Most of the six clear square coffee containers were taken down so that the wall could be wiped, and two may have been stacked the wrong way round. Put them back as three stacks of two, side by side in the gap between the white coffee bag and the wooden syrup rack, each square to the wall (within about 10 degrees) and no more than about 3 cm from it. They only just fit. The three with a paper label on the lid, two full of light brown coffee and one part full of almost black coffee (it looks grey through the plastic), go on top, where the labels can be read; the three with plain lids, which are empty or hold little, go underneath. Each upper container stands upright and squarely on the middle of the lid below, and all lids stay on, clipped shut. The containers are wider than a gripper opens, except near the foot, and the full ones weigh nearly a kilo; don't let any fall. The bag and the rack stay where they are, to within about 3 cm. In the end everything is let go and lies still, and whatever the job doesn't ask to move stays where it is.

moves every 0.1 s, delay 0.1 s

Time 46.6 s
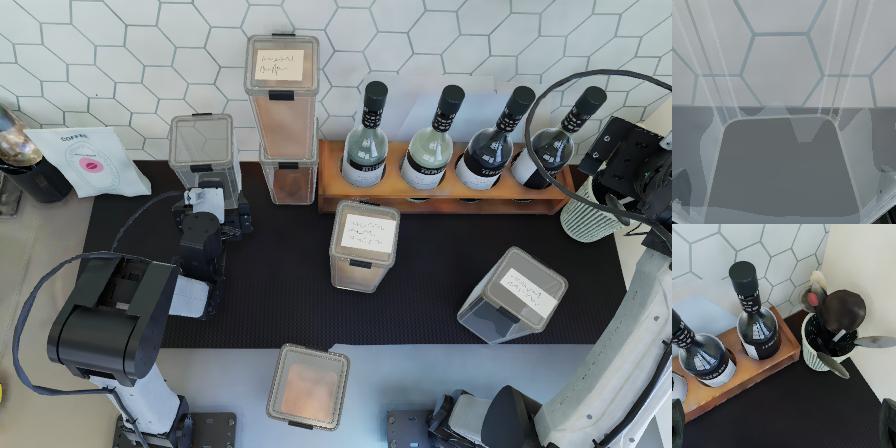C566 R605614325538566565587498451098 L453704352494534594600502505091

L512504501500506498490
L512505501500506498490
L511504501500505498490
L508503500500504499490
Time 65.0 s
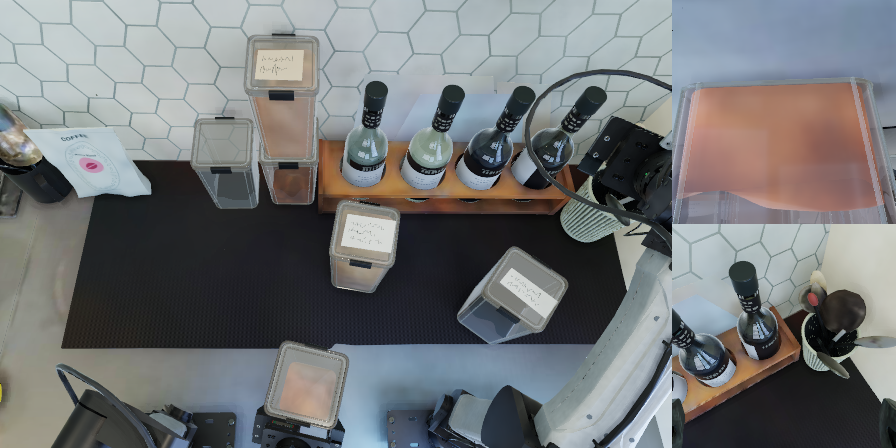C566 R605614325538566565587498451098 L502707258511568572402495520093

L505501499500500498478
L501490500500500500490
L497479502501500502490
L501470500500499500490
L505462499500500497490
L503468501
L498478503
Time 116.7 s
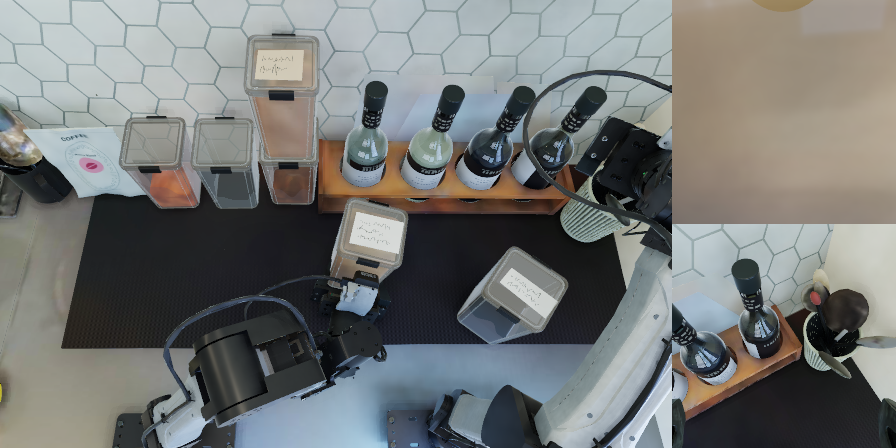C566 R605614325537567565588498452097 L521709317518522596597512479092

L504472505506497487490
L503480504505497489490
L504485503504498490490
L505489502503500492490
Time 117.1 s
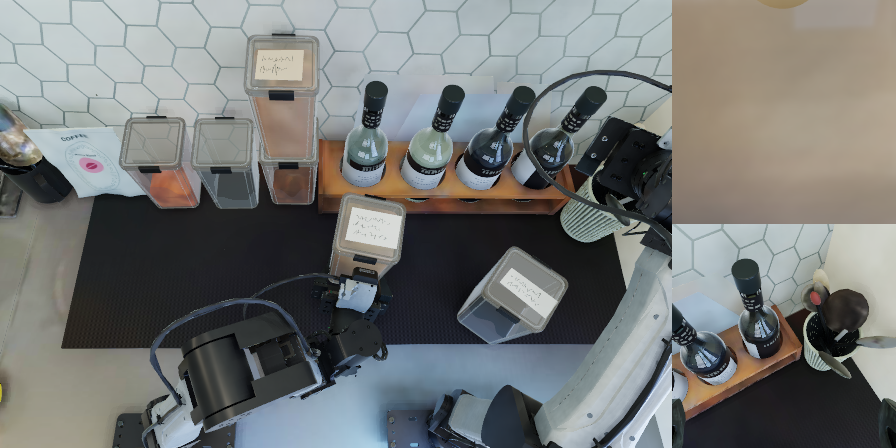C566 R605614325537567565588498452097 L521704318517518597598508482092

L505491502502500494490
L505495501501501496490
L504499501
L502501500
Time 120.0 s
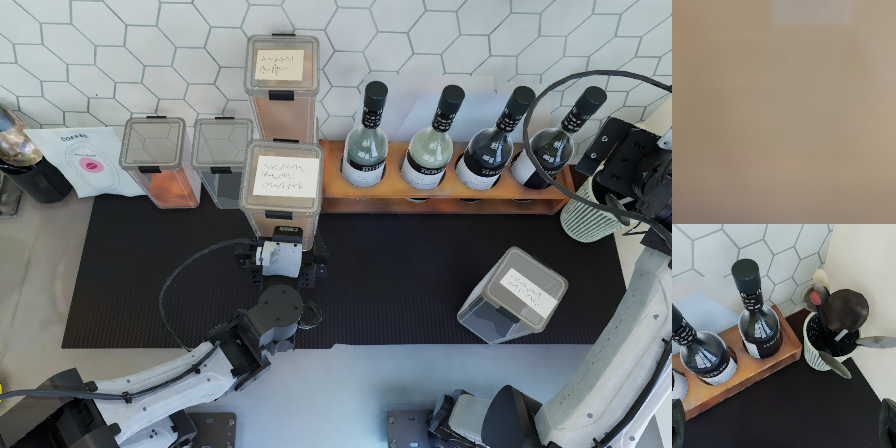C566 R605614325537567565588498452097 L490672323506512599600504493092

L476490502
L477486503501501499490
L478486503501502499490
L473484503502503499490
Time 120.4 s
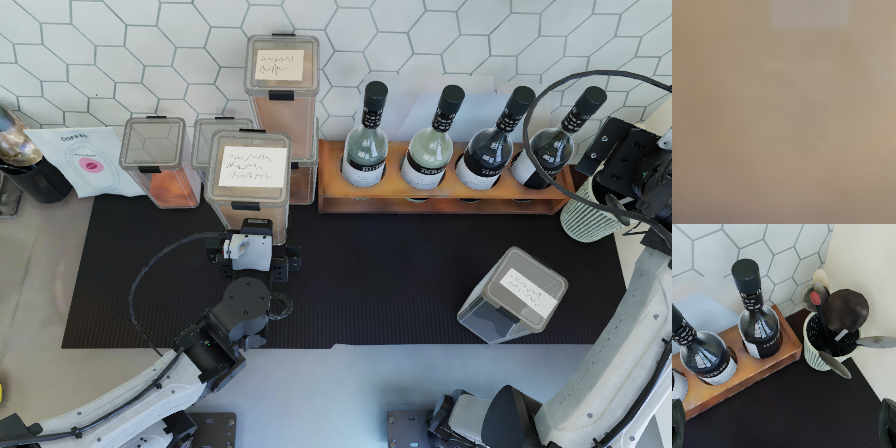C566 R605614325537567565588498452097 L479668324503513599600504496092

L462474507505500497490
L457465510508500496490
L459459522510500496490
L464453532511501497490
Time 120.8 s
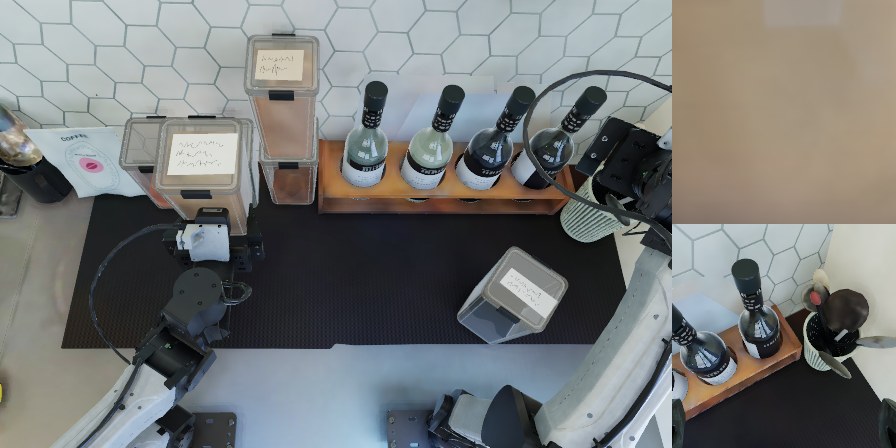C566 R605614325537567565588498452097 L462663326496511599600502503092

L483455542511504498490
L500453548512507499490
L511454544514509499490
L516455541515510499490
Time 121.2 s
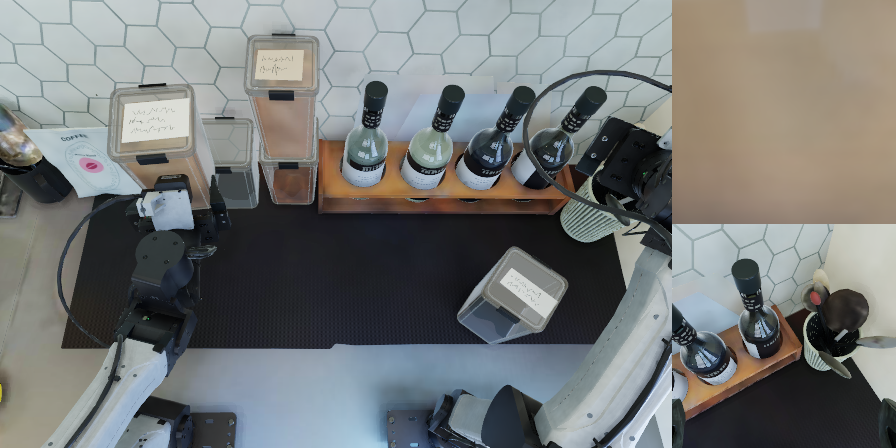C566 R605614325537567565588498452097 L451661337490514598599502510092

L514452538517508498490
L510450536519505498490
L508448530520504498490
L507450525520503498490
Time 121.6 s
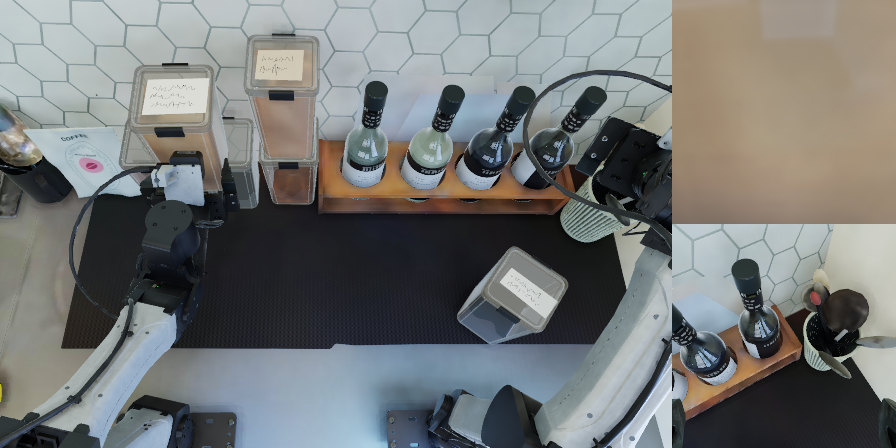C566 R605614325537567565588498452097 L454663346495517598600503505092

L507451523519503497490
L507453522518503497490
L507454521517503497490
L507455519517503497490
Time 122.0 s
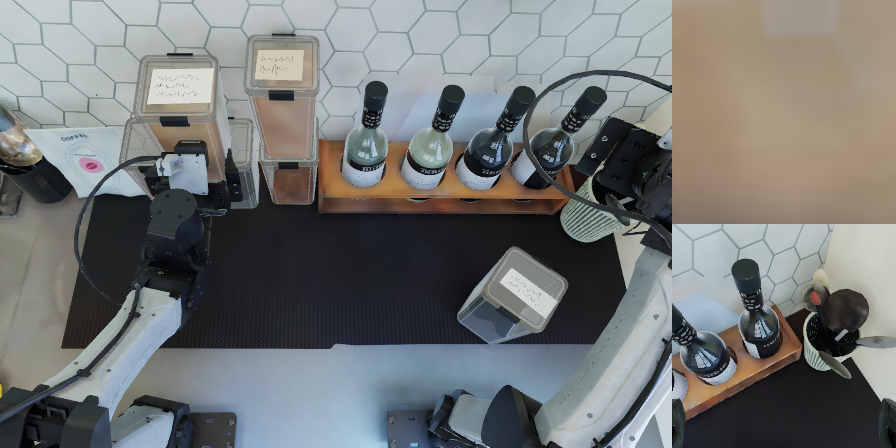C566 R605614325537567565588498452097 L455663350496516599600503504092

L507457519517503498490
L507457519517503498490
L507457518517503498490
L506455516517503497490
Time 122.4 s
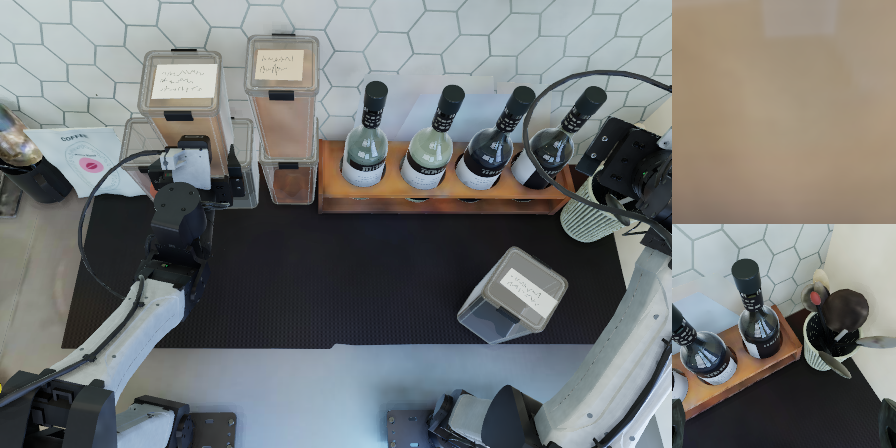C566 R605614325537567565588498452097 L455664353496517599600503504092

L506454513518503497490
L506453512518503497490
L505453512518503497490
L505454512517503497490
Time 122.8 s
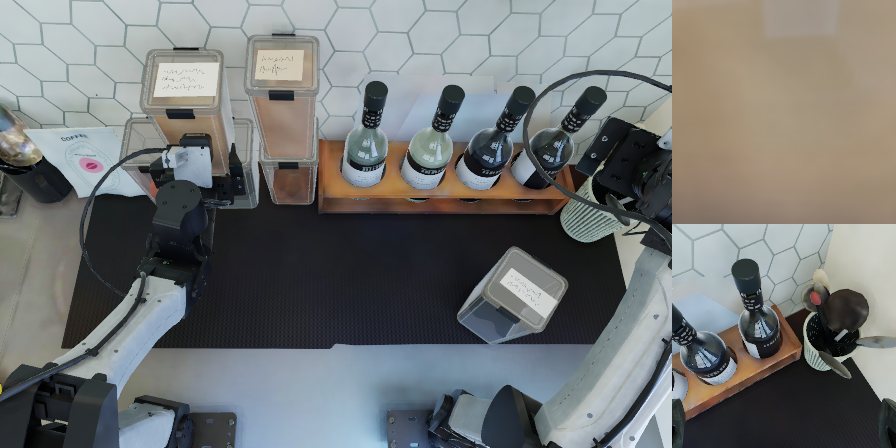C566 R605614325537567565588498452097 L456664353496516599600503503092

L505455511517503497490
L504456509517502497490
L503463505515502498490
L501472503512501498490
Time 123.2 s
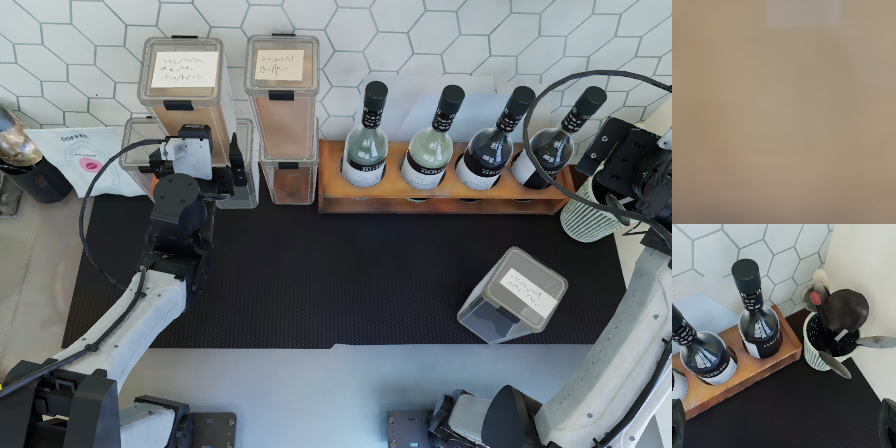C566 R605614325537567565588498452097 L457659356498511599600502502092

L501481501509500499490
L500486501507500499490
L500487500506500499490
L500486500506500499490
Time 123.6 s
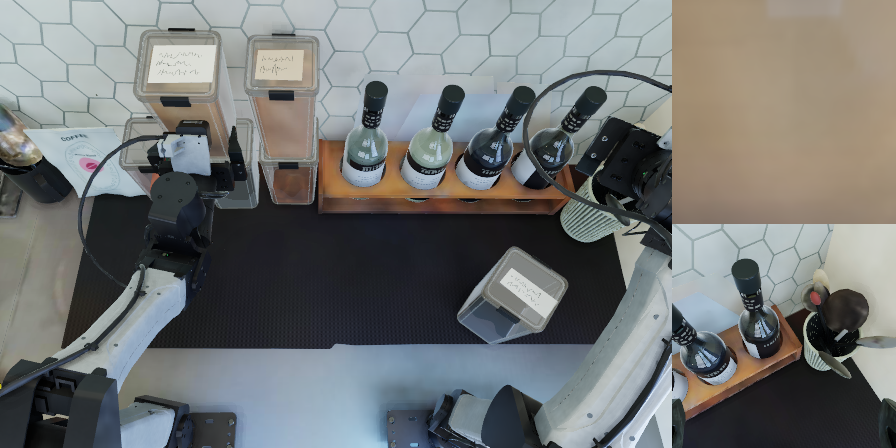C566 R605614325537567565588498452097 L457656357499507600600501501092

L500485500507500499490
L500485500507500499490
L500485500507500499490
L500485500507500499490
L500485500507500499490
L500485500507500499490
L500485500507500498490
L502490504505500498490
L504495508502499498490
L507498512501499498490
L509499514501500497490
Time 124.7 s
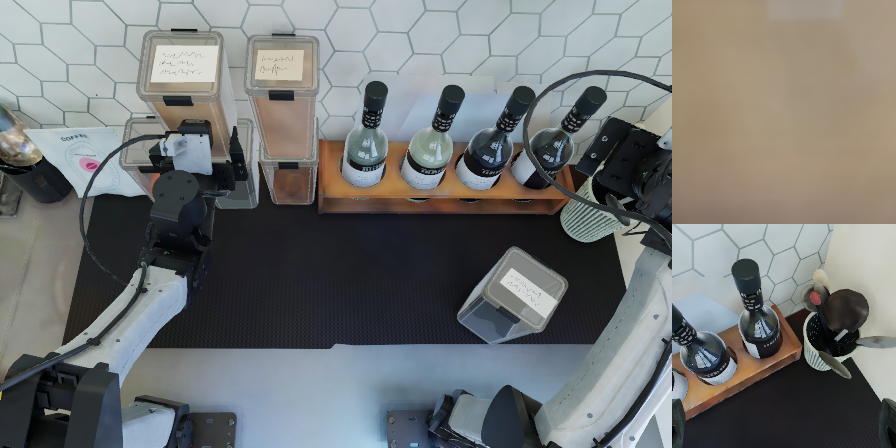C566 R605614325537567565588498452097 L457658358499509600600502501092

L508500510500500497490
L507502507
L504503504500499497490
L503504503
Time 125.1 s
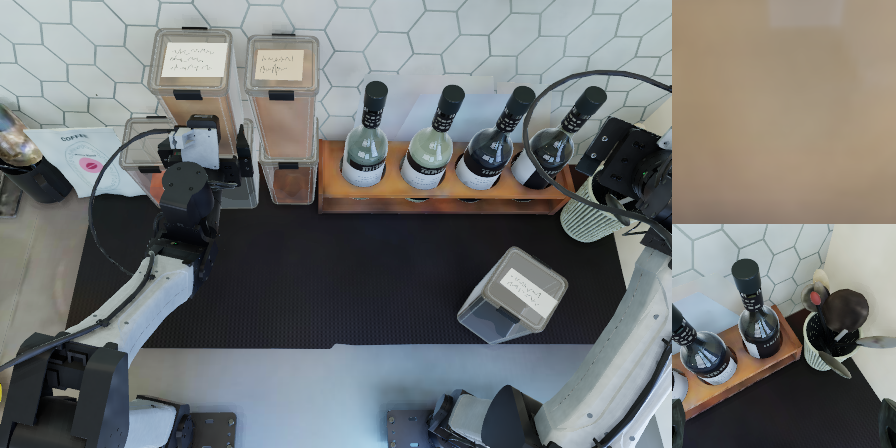C566 R605614325537567565588498452097 L459661361500512599600502500092

L502503502501499498490
L501503501502499498490
L501503500501499498490
L501504499501499499490
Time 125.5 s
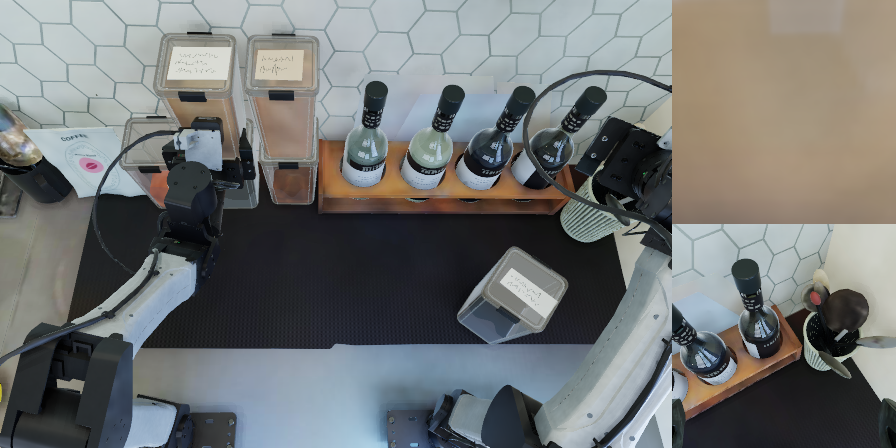C566 R605614325537567565588498452097 L459664362500515599600502500092

L500505498500499499490
L500506498499499499490
L500509497498499499490
L500511497497499499490
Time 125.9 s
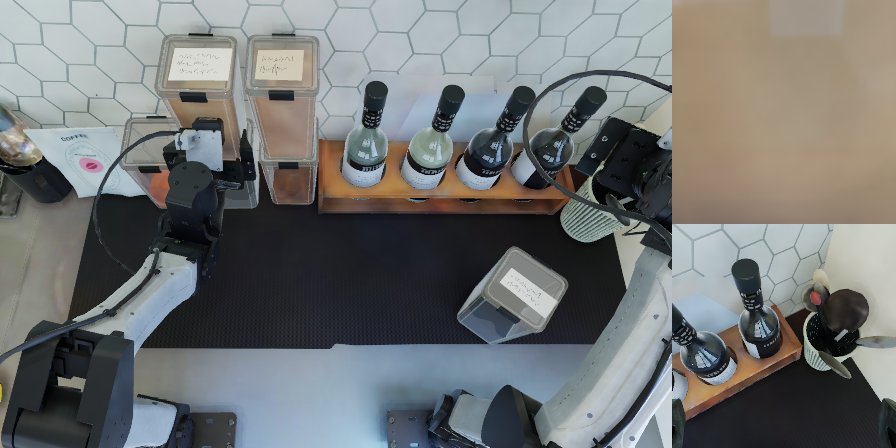C566 R605614325537567565588498452097 L459665362500516599600502500092

L500510497
L500508497
L500507497
L500506497
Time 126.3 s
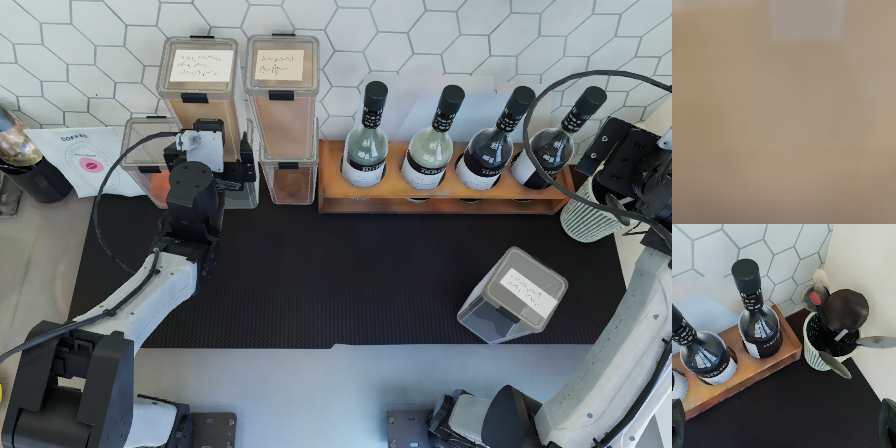C566 R605614325537567565588498452097 L459666361500518598600502500092

L500507498
L500506497
L500506497
L500506498
L500506498
L500506498
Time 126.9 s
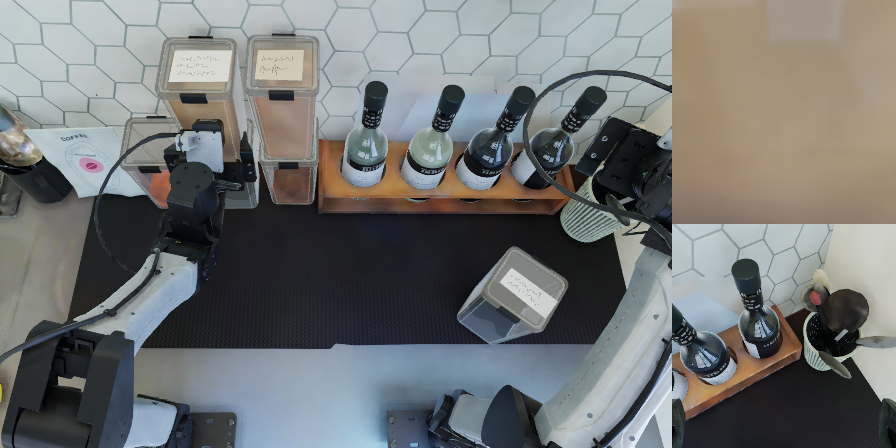C566 R605614325537567565588498452098 L459666361499518598600501501092

L500505498
L500505499
L500505499
L500505499
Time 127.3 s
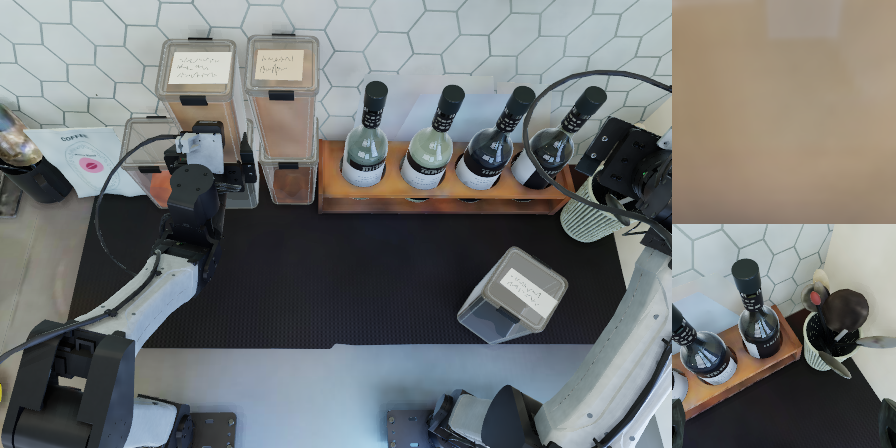C566 R605614325537567565588498452098 L460667361499517599600501501092

L500505500
L500505500
L500505500
L500505500
L500504500
L500504500
L500504500
L500502500
L500500499500500500490
L500500499500500500514
L500500499500500500508
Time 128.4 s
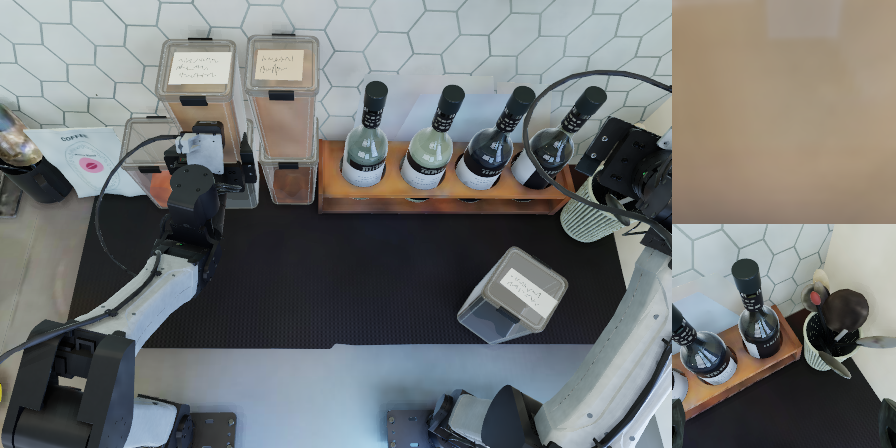C566 R605614325537567565588498452098 L460667361499517599600501501092

L500500499500500500507
L499512498494500501500
L499520497491500502500
L499521497490500502500
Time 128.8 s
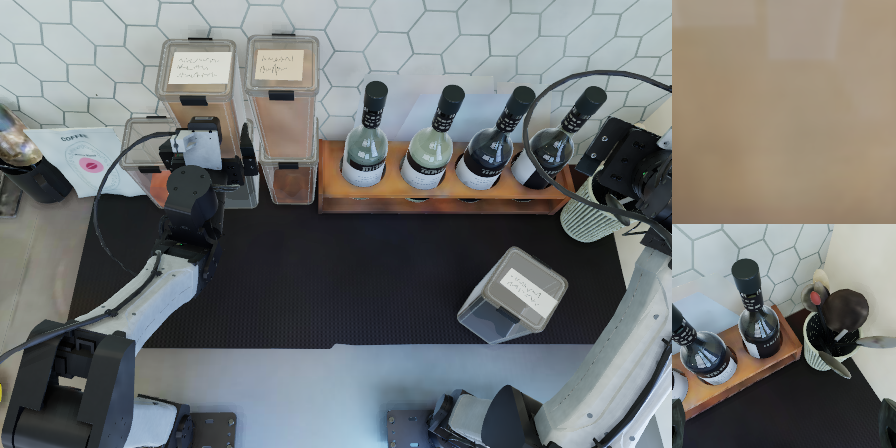C566 R605614325537567565588498452098 L460661362499508600600498501098

L500522497491500502500
L500522496491500502500
L500520494493500502500
L500520491493500502500
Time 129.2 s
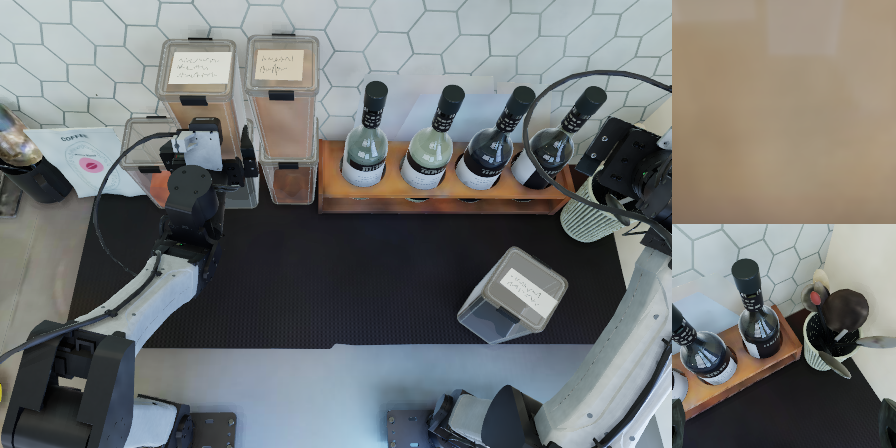C566 R605614325537567565588498452098 L460662361499510599600499501098

L500520487493500502500
L499518484493500502500
L499517482493500502500
L499519482493500502500
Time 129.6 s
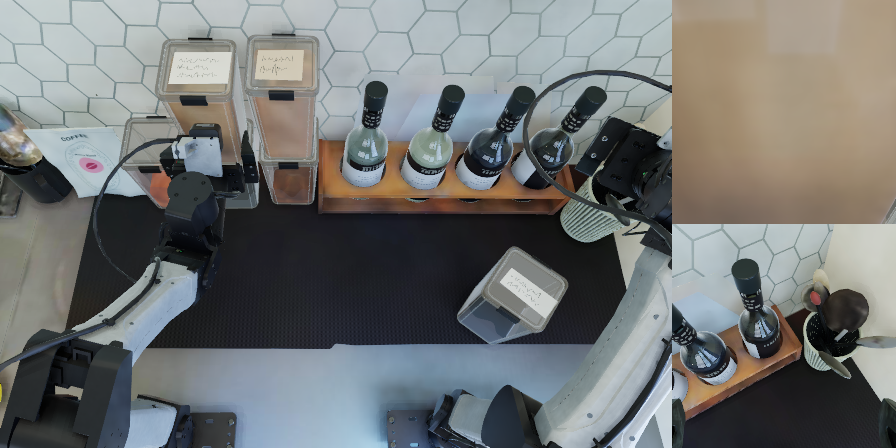C566 R605614325537567565588498452098 L460663358499510599600499501098

L499521482492499502500
L500523482492499502500
L501521472491500502500
L501521461489501503500
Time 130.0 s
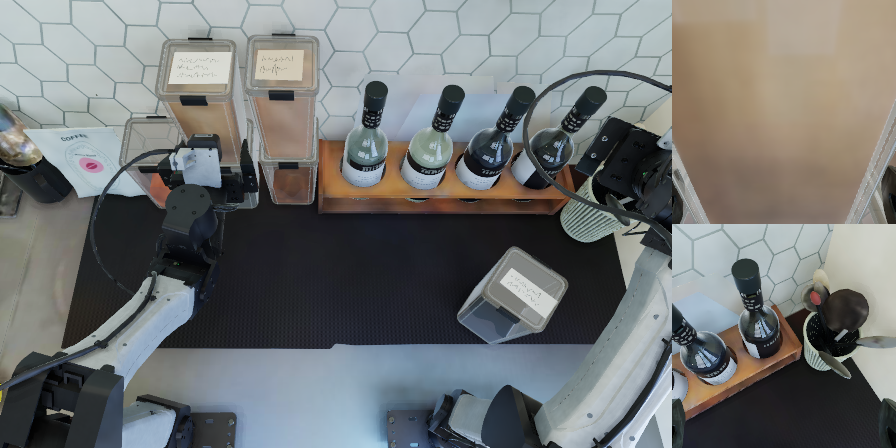C566 R605614325537567565588498452098 L460662353499510599600499501098

L512520460489507504500
L523522465489512505500
L525529476488512506500
L532536480487516507500
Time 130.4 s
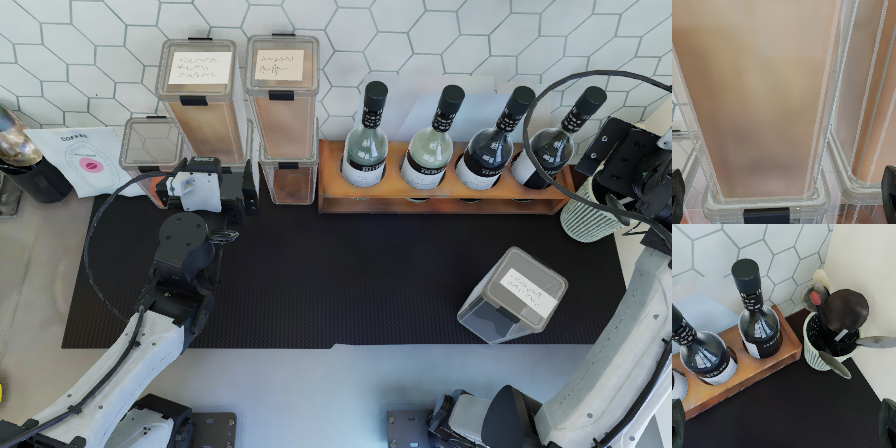C566 R605614325537567565588498452098 L464659342505509599600499495098

L537537482487519508500
L532533485489517507500
L535531486490519508500
L539531487490521508500
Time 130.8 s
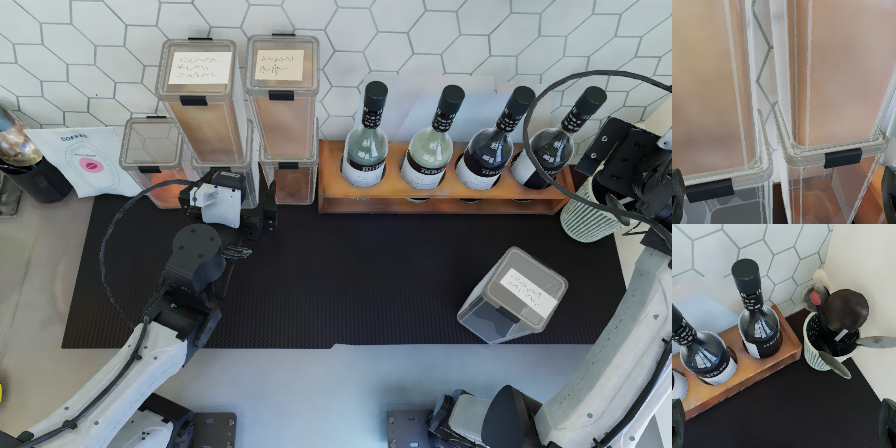C566 R605614325537567565588498452098 L474662338520514597598502480098

L533529489490519508500
L537531489490520508500
L540533490490522509500
L536530492490519508500
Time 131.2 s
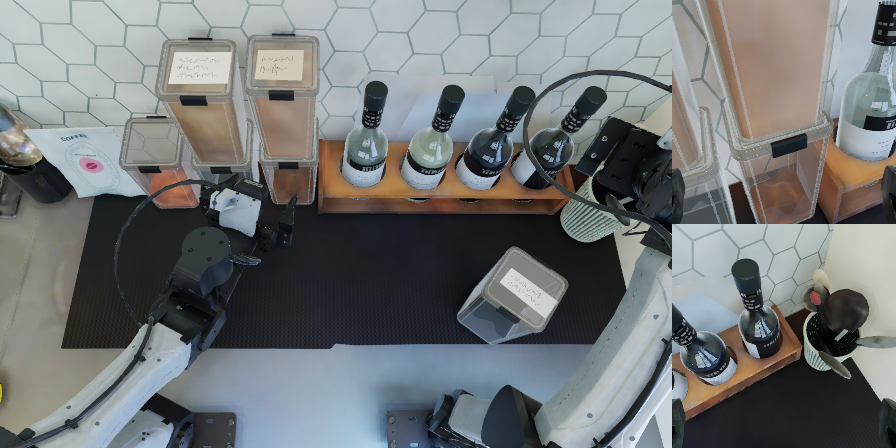C566 R605614325537567565588498452098 L483664335536517592593504463098

L538527492491521508500
L541523491492523507500
L536522492493520507500
L539526490493522507500
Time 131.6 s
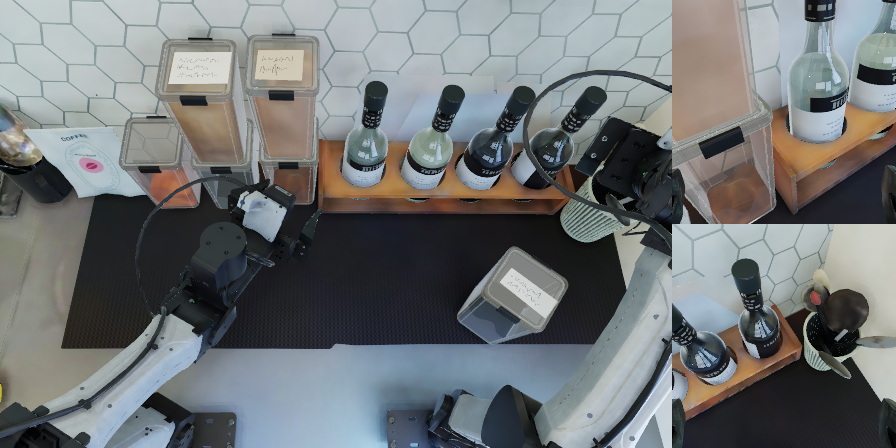C566 R605614325537567565588498452098 L494668333551523583584506446098

L541527488493523508500
L535524490493520507500
L537524489493522506500
L539525487493524506500
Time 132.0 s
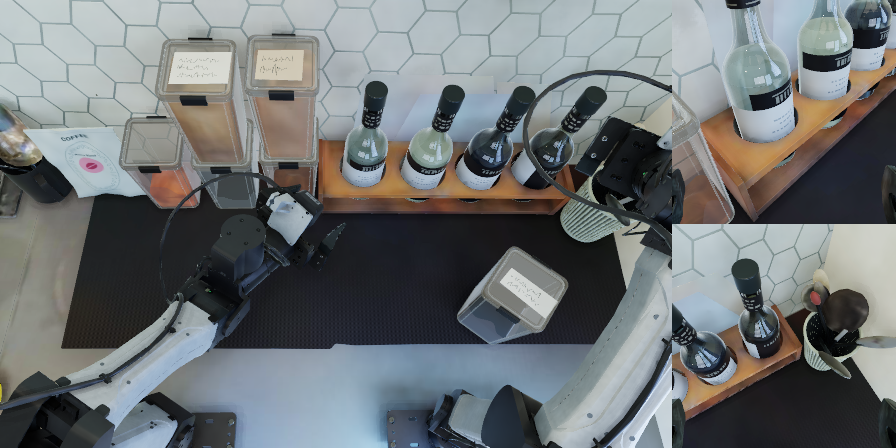C566 R605614325537567565588498452098 L504671332565527571572508431098

L533525488493520506500
L536528486493522506500
L538528484494525506500
L531526487494521506500
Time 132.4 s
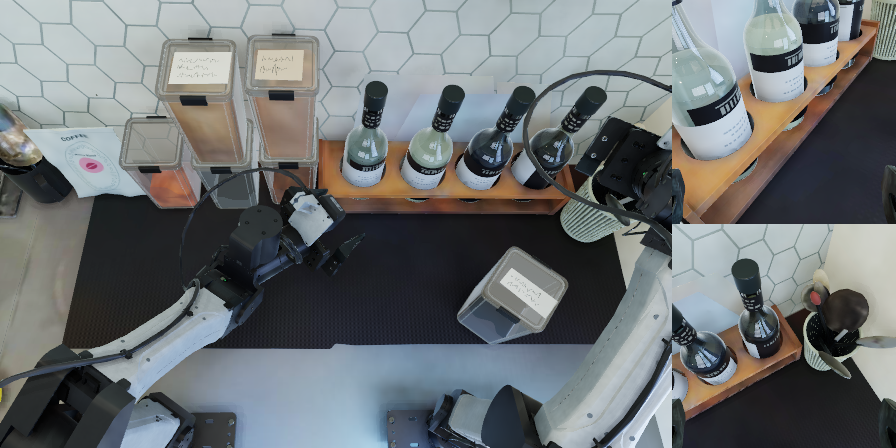C566 R605614325537567565588498452098 L514674330576530557558508419098

L532529484494523506500
L535530482494525506500
L529528485494521505500
L531532482493522505500
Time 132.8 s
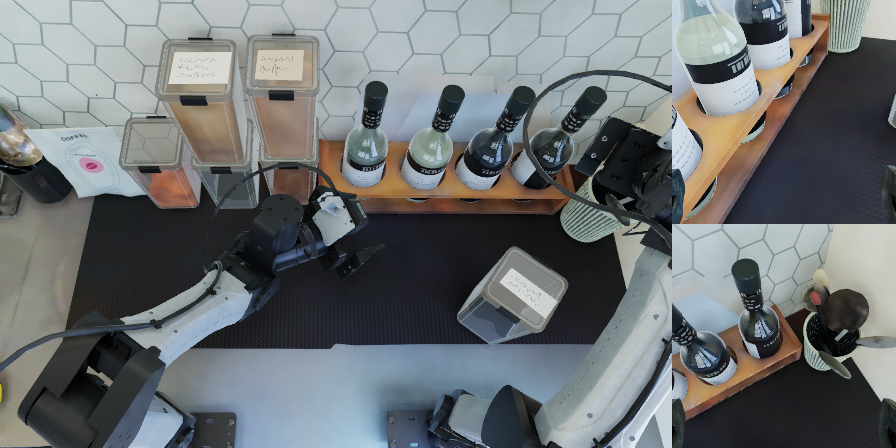C566 R605614325537567565588498452098 L524678329585532541541508409098

L531534479493524505500
L526530483494521504500
L527533480493523504500
L529535478493525504500
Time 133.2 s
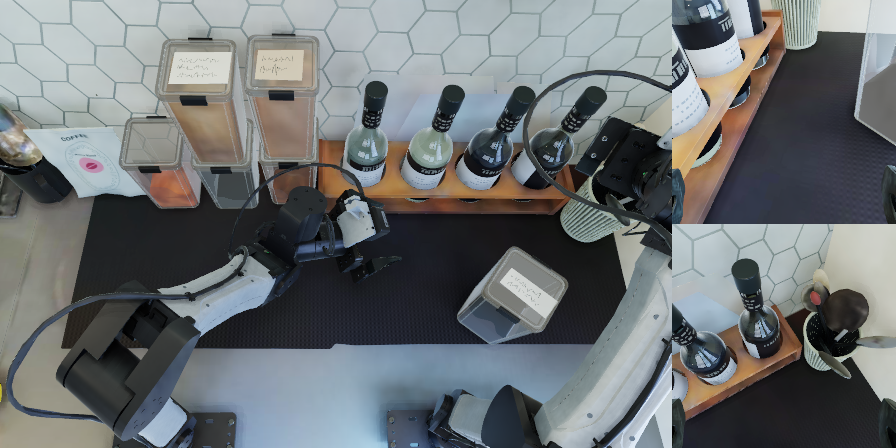C566 R605614325537567565588498452098 L534682327591534524523508403098

L524531481494521503500
L525535477493523503500
L525538474492524503500
L522533479493521503500
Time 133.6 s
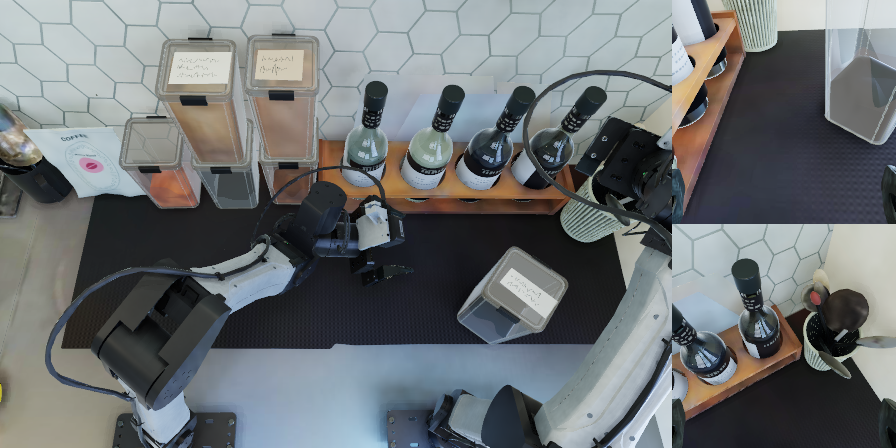C566 R605614325537567565588498452098 L542687324594534507505507400098

L523536475492522502500
L523538473492524502500
L519535477492521502500
L520539475491522502500
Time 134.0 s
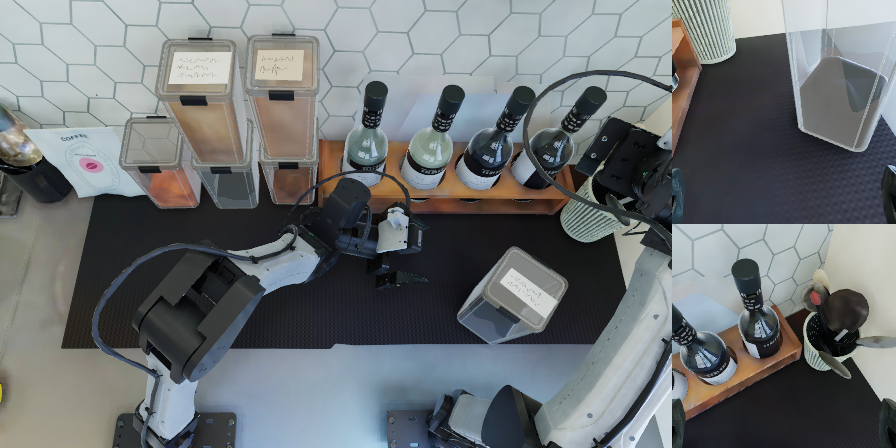C566 R605614325537567565588498452098 L552693321594532489486507401098

L519540473491523501500
L517536476491520501500
L515538477491518501500
L511535480490516502500
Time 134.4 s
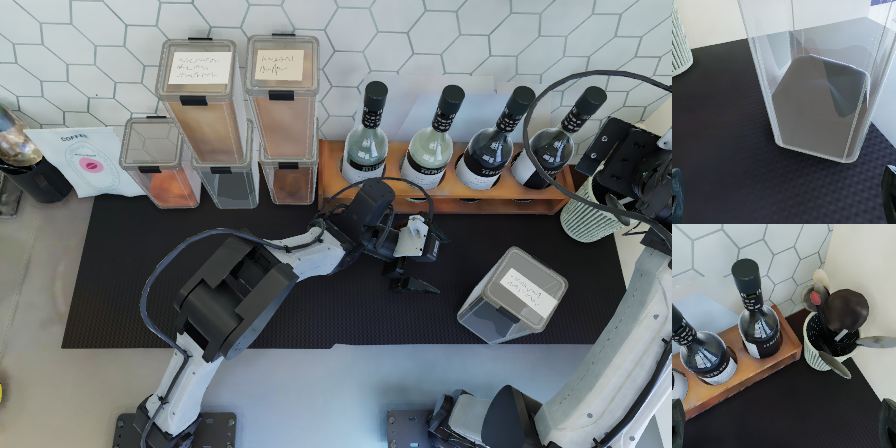C566 R605614325537567565588498452098 L561699318591530473469507405098

L511533485491514501500
L507531486490512502500
L504530484490510503500
L503527484491508504500
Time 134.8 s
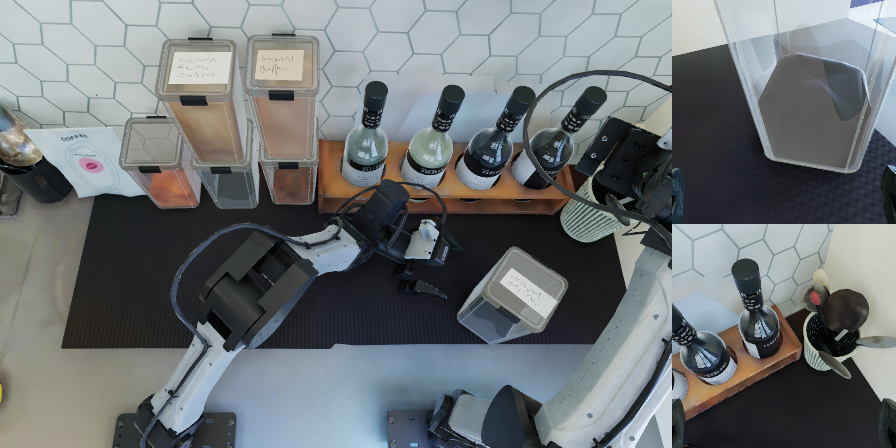C566 R605614325537567565588498452098 L566703317589527463460507409098

L503526485492507504500
L502525486492506505500
L502526487492506505500
L501527487491505505500
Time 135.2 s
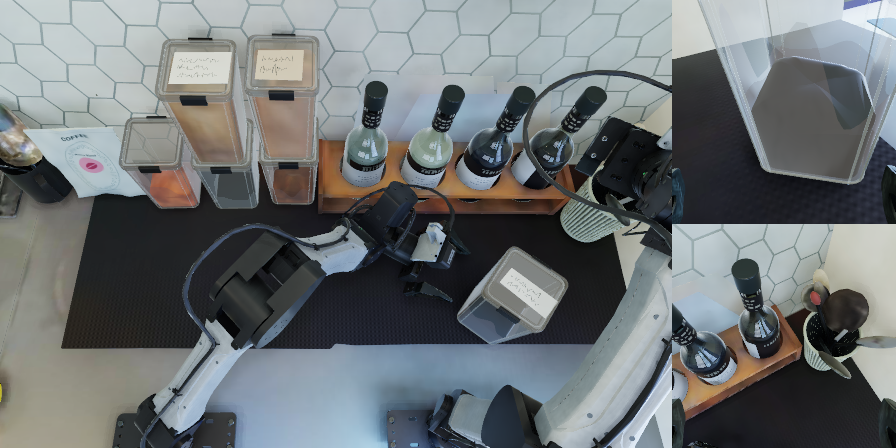C566 R605614325537567565588498452098 L570704316588526461457508410098

L500528487491505505500
L498527488491505506500
L496524489491504505500
L495522490492504505500
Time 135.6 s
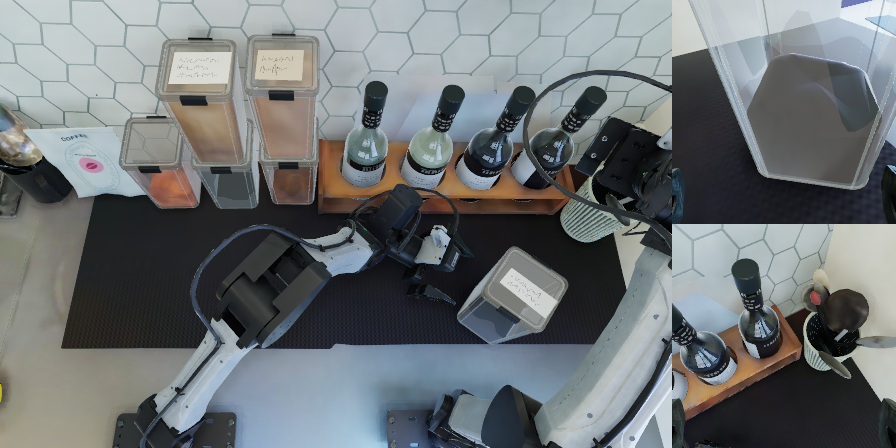C566 R605614325537567565588498452098 L571706315587526459456508411098

L493522489491504505500
L493522490491504505500
L493522489491504505500
L494521491492503505500
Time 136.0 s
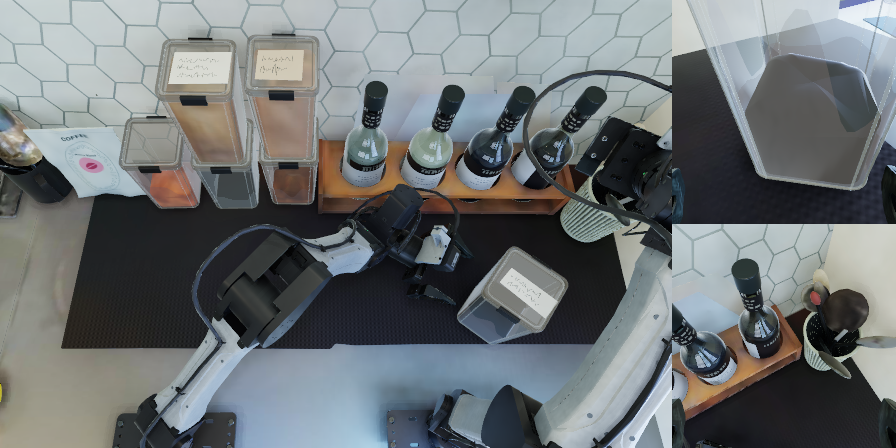C566 R605614325537567565588498452098 L571707315587526458455506411098

L495514493495502504500
L497506496497501502500
hold
hold
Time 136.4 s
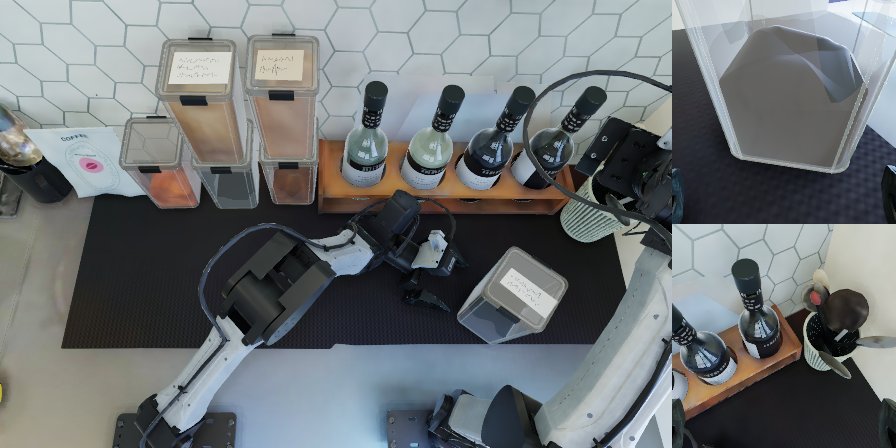C566 R605614325537567565588498452098 L570711313585527454453499412098

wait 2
L508500497501498500500
L517500493501496499500
L520503488501497500500
L520507486
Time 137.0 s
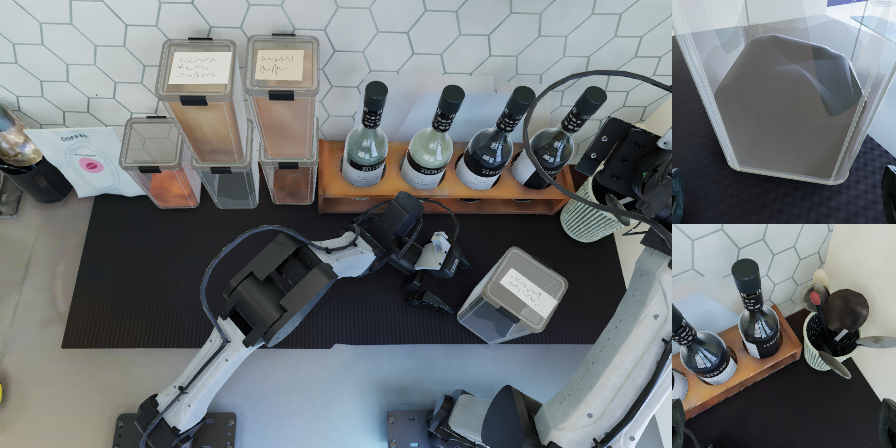C566 R605614325537567565588498452098 L572710311585526454452499412098

L515511493499498503500
L511513502499498503500
L508510506500500503500
L507507506500503503500
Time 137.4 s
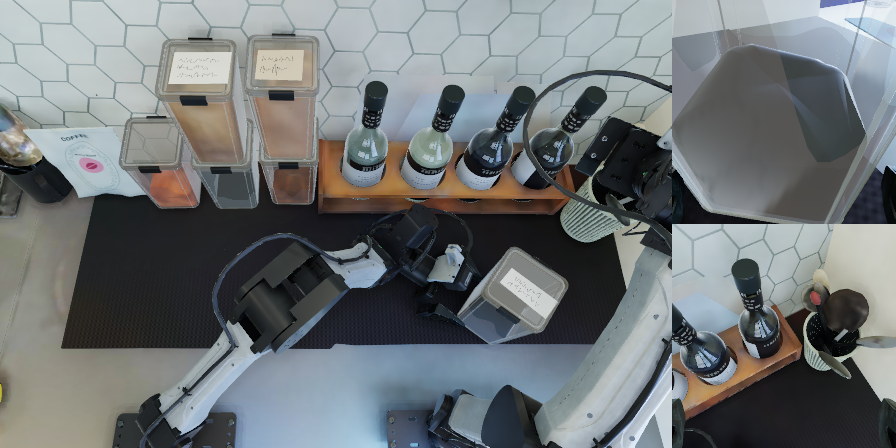C566 R605614325537567565588498452098 L577712306584526452451499413098

L505503505500504502500
L504503503500505501500
L501505498499506501500
L502505497499507501500
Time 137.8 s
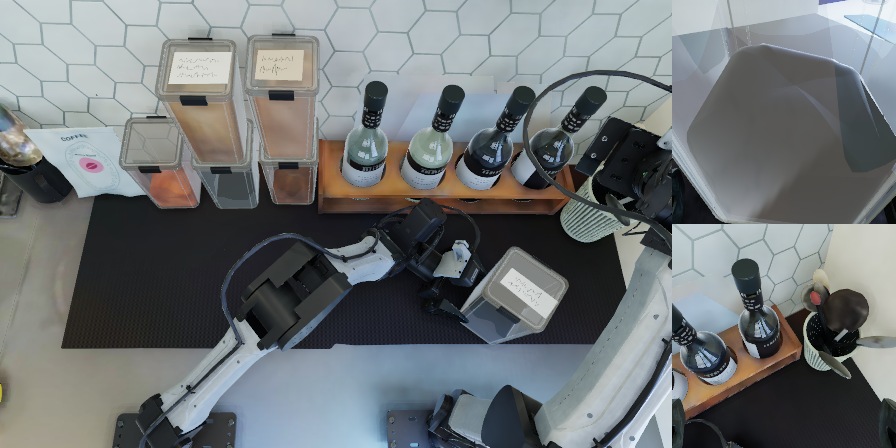C566 R605614325537567565588498452098 L580712308581527448447498415098

L503504497500507501500
L503502497500506501500
L504501496501504500500
L505500495502503500500
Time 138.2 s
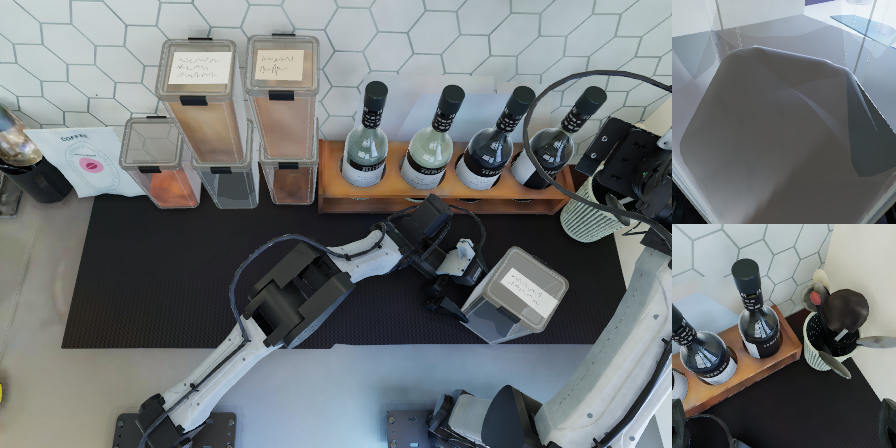C566 R605614325537567565588498452098 L581713307578526443441498419098

L506500493
L506502491
L504504493
L502504497
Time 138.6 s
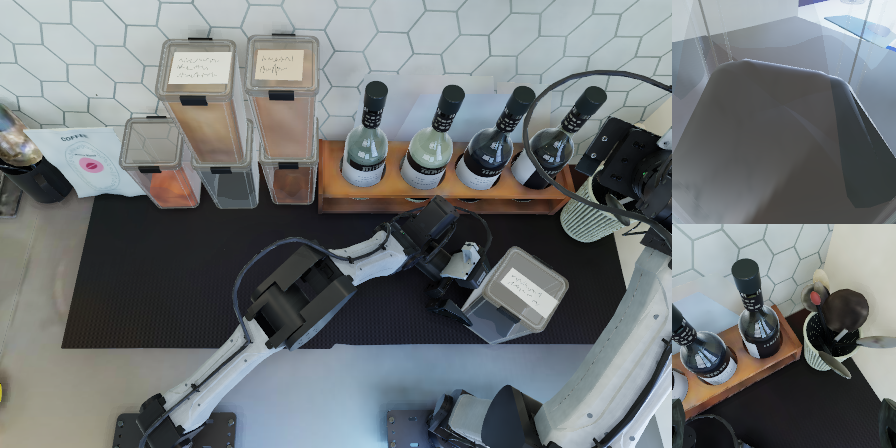C566 R605614325537567565588498452098 L582712305576527441439500421098

L501504500
L500504501
L500504502500499501471
L500504501500499501471
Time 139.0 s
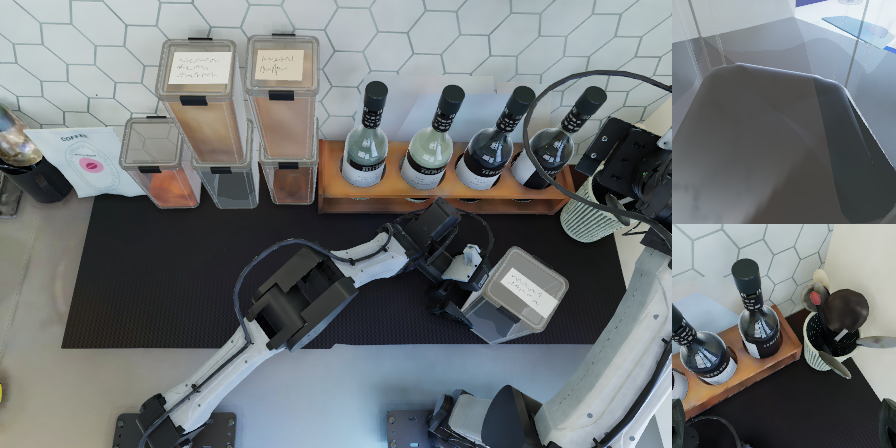C566 R605614325537567565588498452098 L583712305576527441439500421095

L500504501500499501479
L500504501500499501479
L500504501500499500479
L499493500499499501490
L499483500499499502490
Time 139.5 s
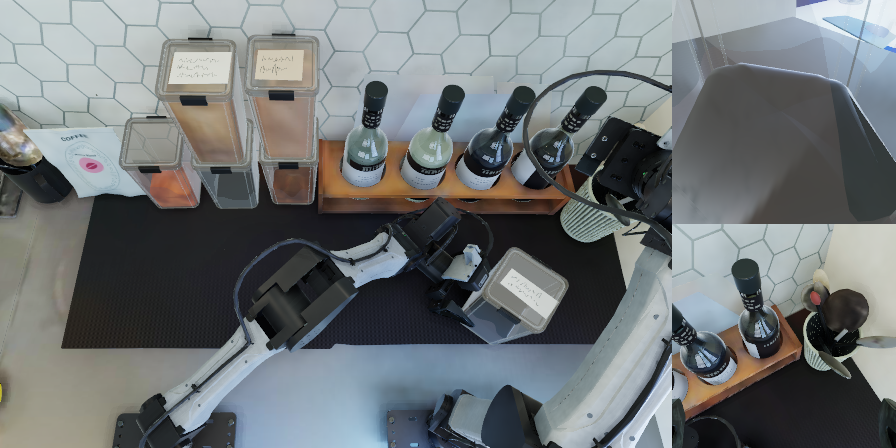C566 R605614325537567565588498452098 L583712305576527441439500421092

L499472500500499501490
L500460501500500500490
L500461501
L501461501
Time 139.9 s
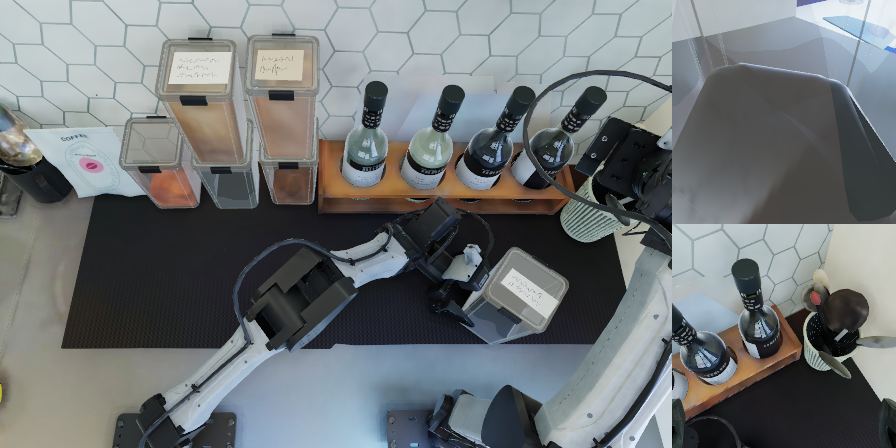C566 R605614325537567565588498452098 L583711305576527441439499421092

L501462501
L501463501502500497490
L501463501502500497490
L501463501502500497490
